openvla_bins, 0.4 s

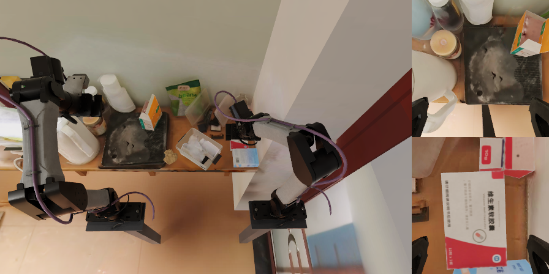R 154 -13 988, 2 10 100, 100 1 -2, 90. L -390 -92 747, -2 3 100, 100 -2 3, 90. Camera 922, 1 -50 -87

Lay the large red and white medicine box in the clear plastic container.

128 128 128 128 128 128 255 128 128 128 128 128 128 255
